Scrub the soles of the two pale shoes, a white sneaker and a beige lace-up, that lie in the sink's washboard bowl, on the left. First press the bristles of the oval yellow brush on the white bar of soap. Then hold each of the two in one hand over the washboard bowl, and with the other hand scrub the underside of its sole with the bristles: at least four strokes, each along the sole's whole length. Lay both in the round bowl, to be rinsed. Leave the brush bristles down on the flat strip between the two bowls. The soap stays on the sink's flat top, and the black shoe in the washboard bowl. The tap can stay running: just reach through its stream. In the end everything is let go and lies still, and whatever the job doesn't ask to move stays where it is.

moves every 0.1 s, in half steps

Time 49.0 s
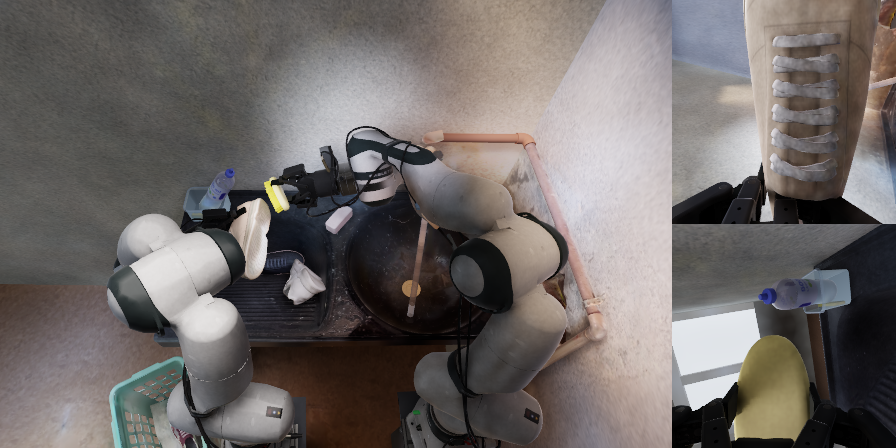C557 R456717414403523494524596483065e572648325 L441711396587465536540591491011e435648319

R514490415494476498490
R514492409494474496490e481476455
R513494403494472496490
R515494401494472498490
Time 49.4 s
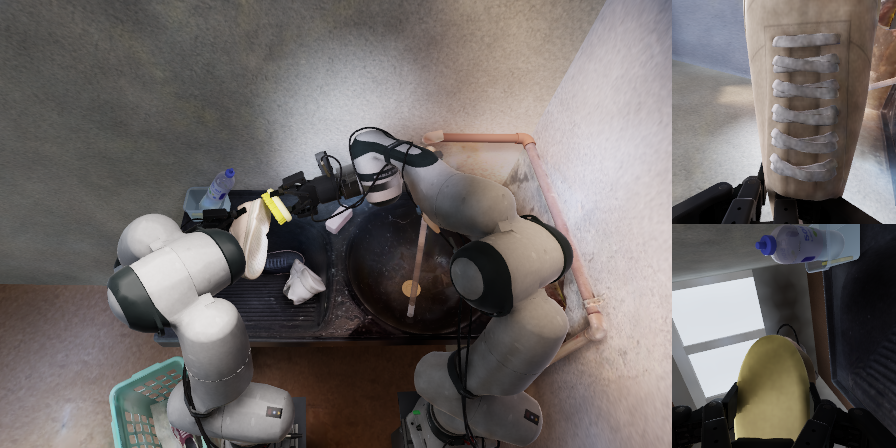C557 R456715403404520479524595482065e572647324 L441711396587465536540591491011e435648319

R509494398498488496490
R503494392502504494490
R501496398507516490490
R503498392509510491490
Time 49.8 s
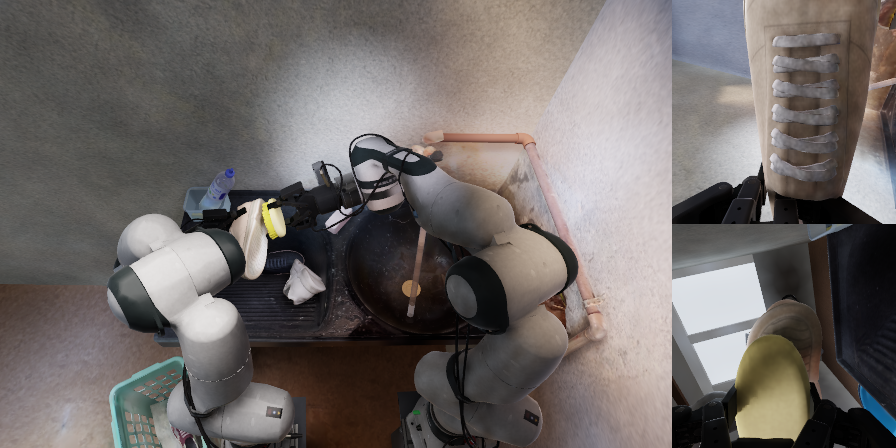C557 R456712389405518473524595480064e568643314 L441711396587465536540591491011e435648319

R508500386509502491490
R511502397507498492490
R512500405506500496490
R512498409504502498490
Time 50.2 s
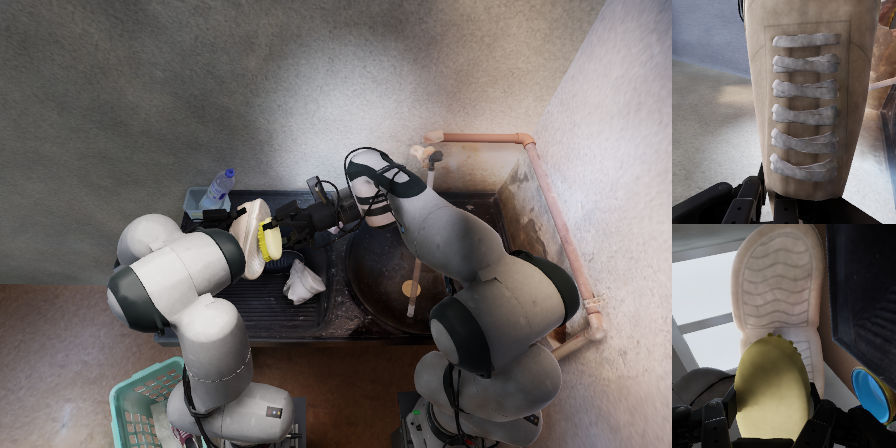C557 R456710372407520468527594481064e560639298 L441711396587465536540591491011e435648319

R512498415506504500490
R510496414506506498490
R506494412508506499490
R502494414508508499490
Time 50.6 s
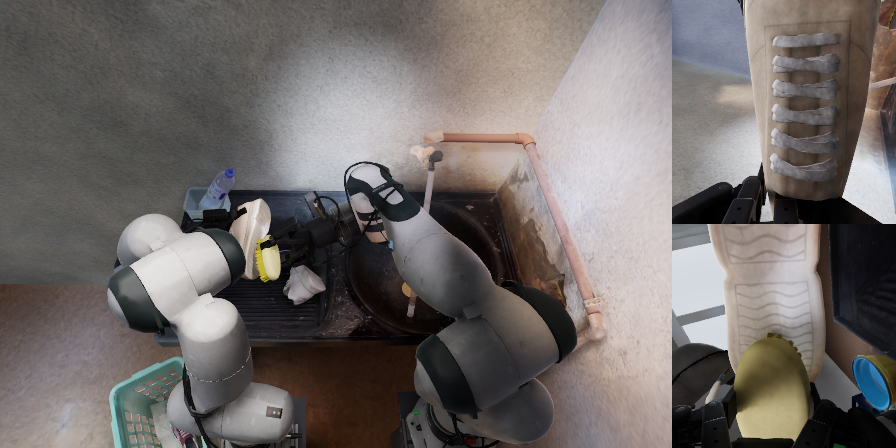C557 R456709359409519464527594481064e553639284 L441711396587466536540591490011e435648319

R495494420510516497490
R493496429512524497490e466536327
R494498439512528495490e476544326
R497500452512528495490
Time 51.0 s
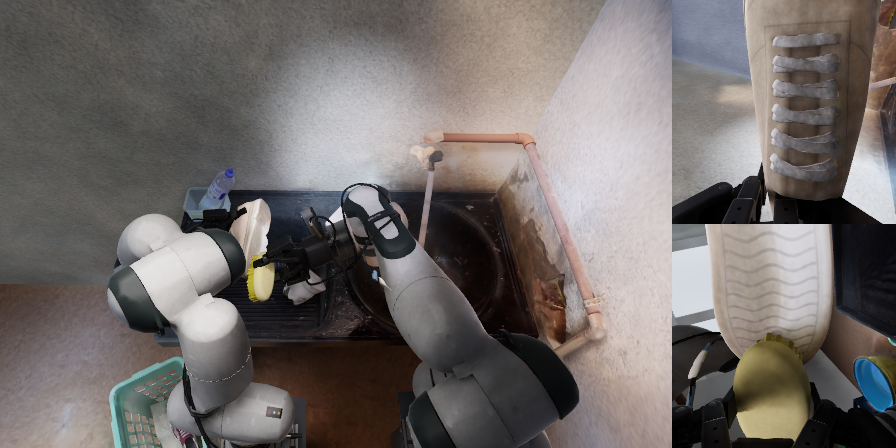C557 R453708346407520468527594481064e550641267 L441711396587466536540591490011e435648319

R500502470512528495490
R503502484512526497490
R504502496510526499490
R504502502510524499490
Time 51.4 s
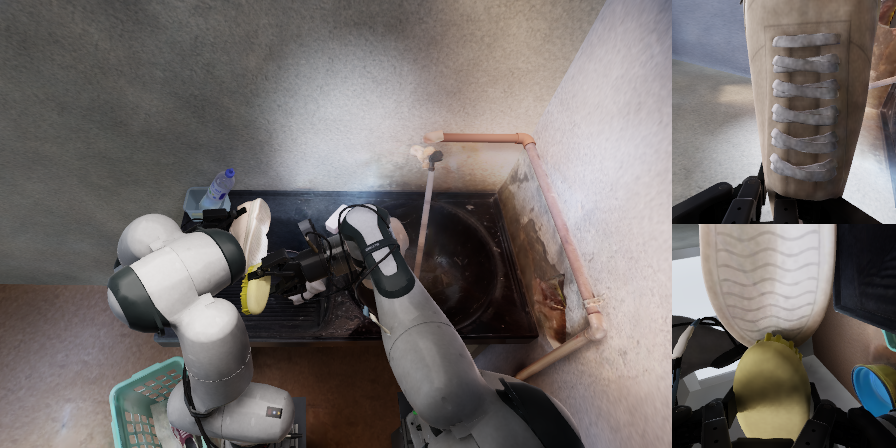C557 R451708340406522473528594482064e549645254 L441711396587465536540591491011e435648319

R504502506508522499490
R504502506508522499490
R504502506508522501490
R505502510508520501490
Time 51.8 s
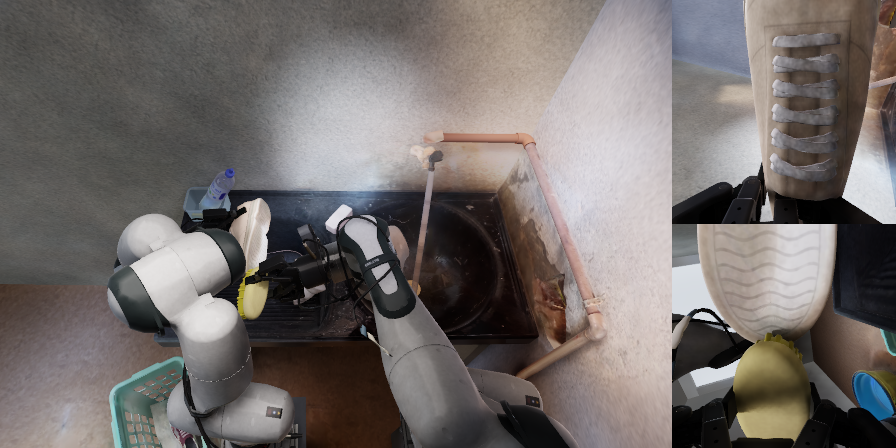C557 R450708338405524478528594483064e550648247 L441711396587465536540591491011e435648319

R507504515506518500490
R509502521506516500490
R508502525506514500490
R508502525504514502490
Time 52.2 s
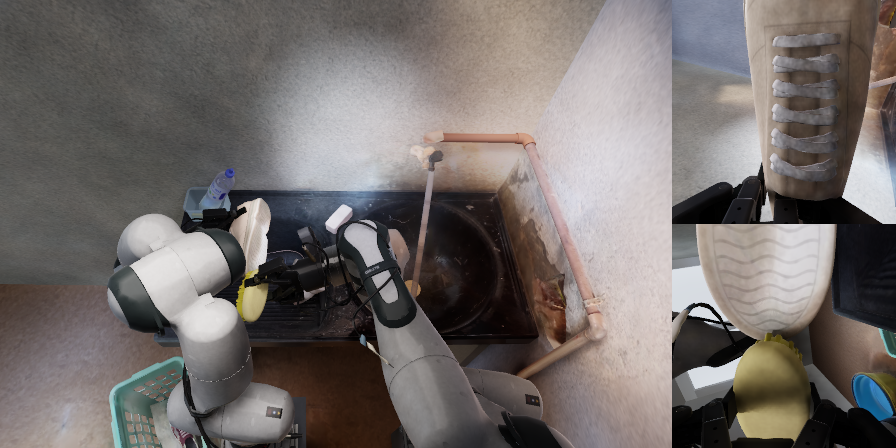C557 R450708337405524479528594483064e550650244 L441711396587465536540591491011e435648319

R508502525504514502490
R507502518504512502490
R505504510504508500490
R502502504
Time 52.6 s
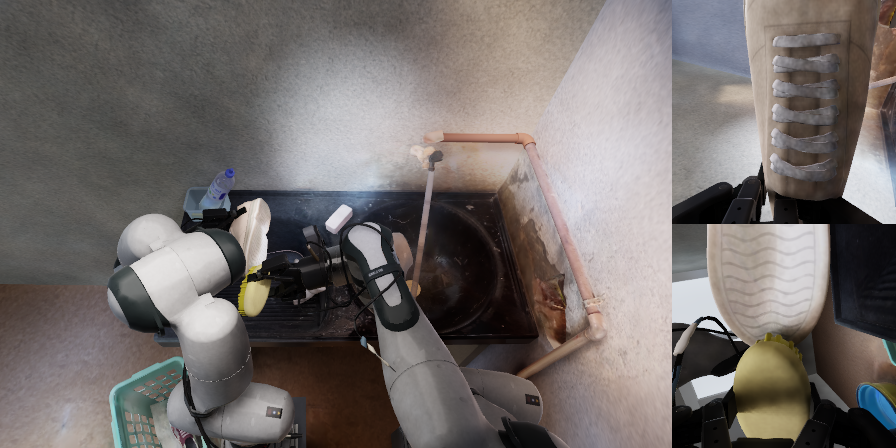C557 R451708340404524485526595482064e550651243 L441711396587465536540591491011e435648319

hold
hold
hold
hold
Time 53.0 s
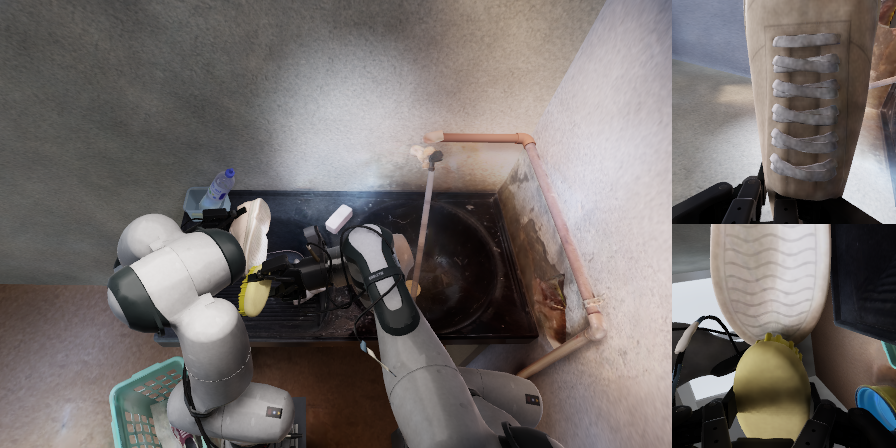C557 R451708340404524486526595483064e550651241 L441711396587465536540591491011e435648319

hold
R518498503
R536492506
R565490514500498498490
R589488518500496494490
R595486516500494494490
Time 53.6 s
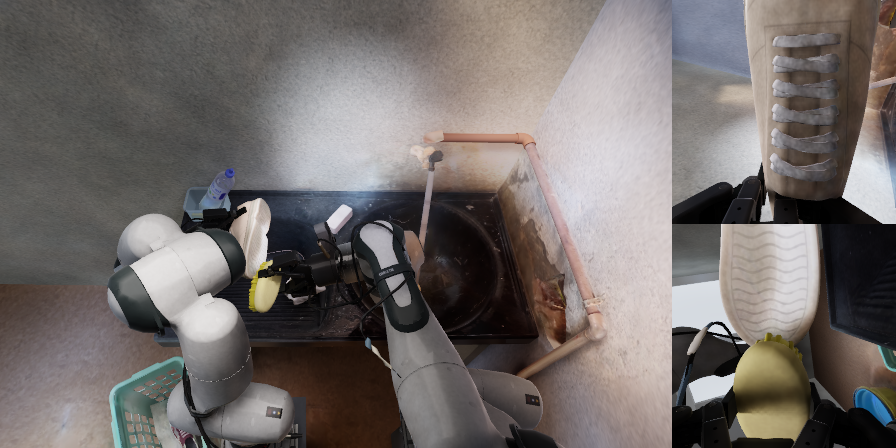C557 R458707343404525487527595483064e550651241 L441711396587465536540591491011e435648319

R593506524499492486490
R586524530498490476490
R578538533496490470490
R568544539496488466490e488470563
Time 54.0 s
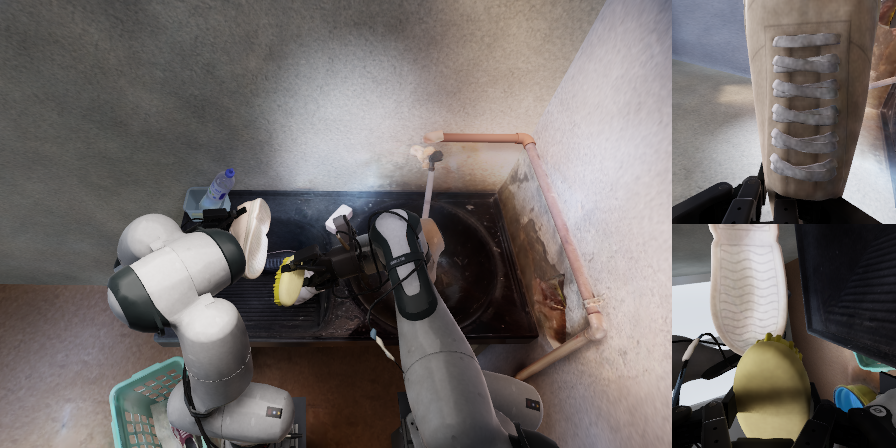C557 R471712348408537487539591485064e548651244 L441711396587465536540591491011e435648319

R559548544494488464490e493462578
R549542543494488468490
R547546553492490465490 L500498500504504504490
R548554557492490463490 L500498500507506509490
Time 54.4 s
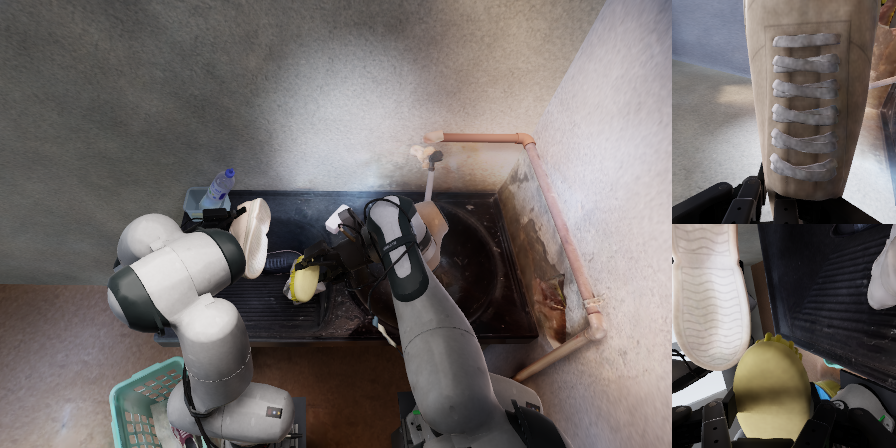C557 R479720353416552484554583486064e546648251 L441710396587466536540591491011e435648319

R543552553494490464490 L500498498509508511490
R542554555494490464490 L502498494513514515490
R544558557495490462490 L505502490517518519490
R543552553494490464490 L505504486519520521490
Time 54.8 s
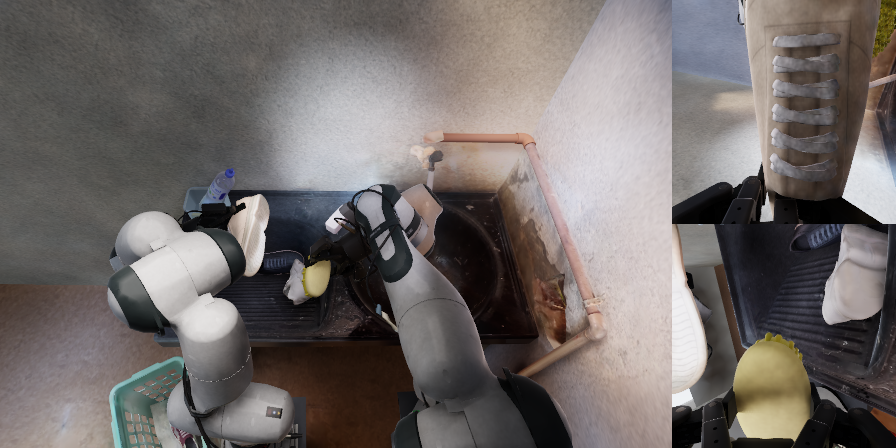C557 R485729360428567481569571487064e545644260 L441708398590469531534594494011e435648319

R544554555492490463490 L505506484522522524490
R548556557493490461490 L503508484524526524490
R544550555494490466490 L501512484525524522490
R542554555494490466490 L499514484525526522490
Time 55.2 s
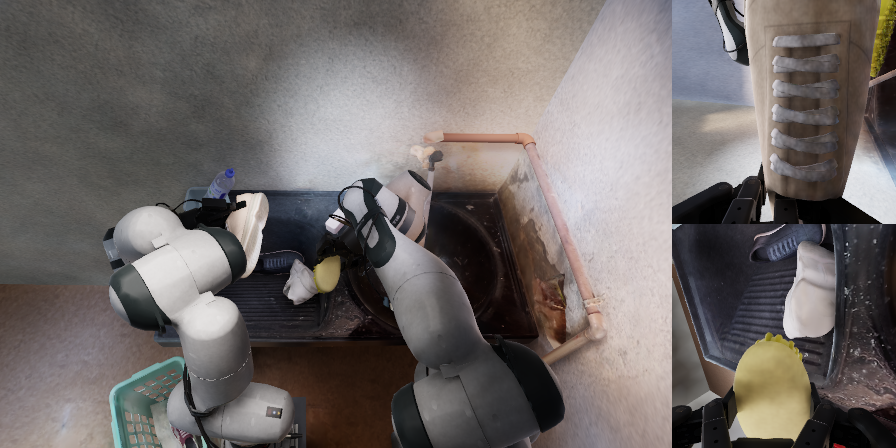C557 R492738367443579479582556489064e545642270 L442706397595476520524597501011e435649320

R545558553494492464490 L499514484524528524490
R541556549494492466490 L497514482523526522490
R533564542494492468490e545482603 L497514484523526522490
R527572538494492470490e555484610 L495514484523526522490
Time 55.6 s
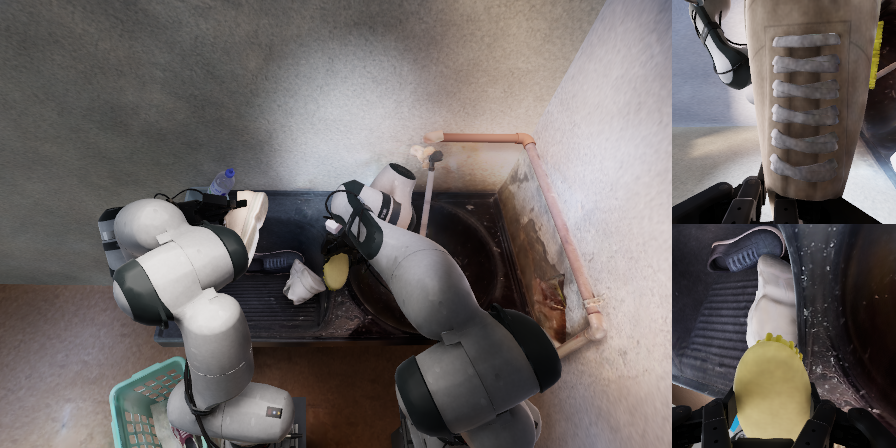C557 R498749373459589478591540491064e547640280 L442705397599485509514599509011e435650322

R524582534494492470490 L495514482523526522490
R514584525494492474490 L495514482523528522490
R507578520493492480490 L495514482523528522490
R499566516493494485490 L495514484521526519490
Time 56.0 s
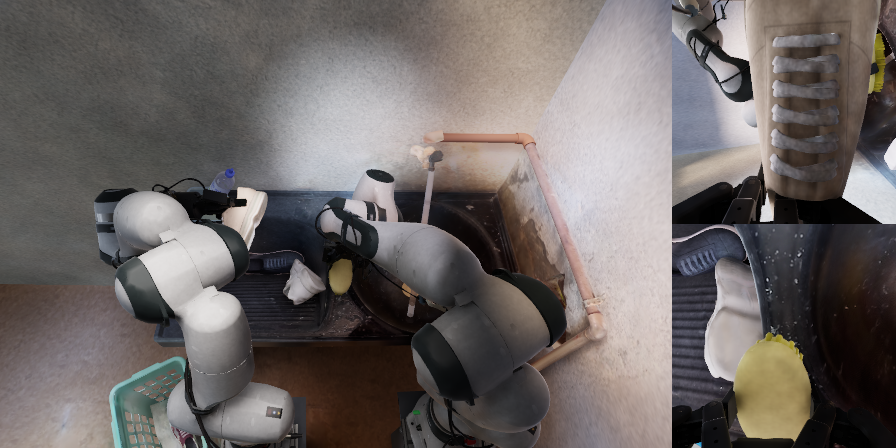C557 R501761375474594477597525493064e553639291 L442704397600494500506598517011e436651323

R497550516493496491490 L495516484517522515490
R495540514494496494490 L495516484517524515490
R495532514494496496490 L497518482517524515490
R497526512496496496490 L497518482515524515490
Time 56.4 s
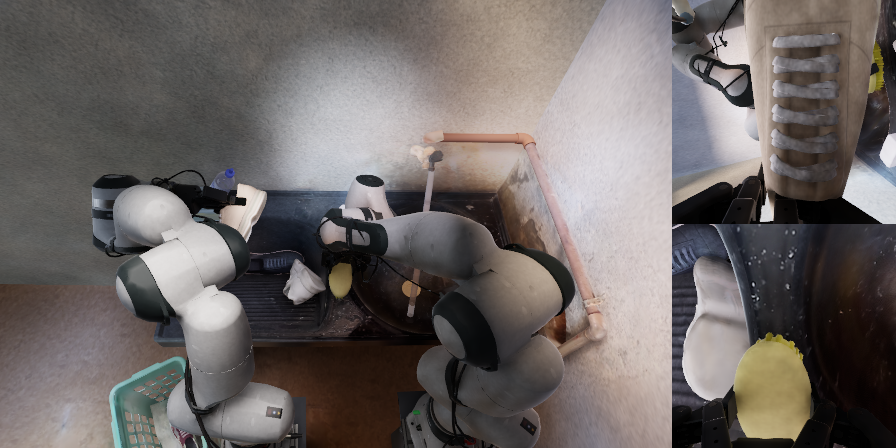C557 R501769375481595475598518494064e562639303 L442703397600504492499597526011e436651324

R495522510 L497518482513522515490
R495516508 L497518482511520511490
R499516508496496496490 L497518482513520513490
R501518508498496494490 L495518482513522513490
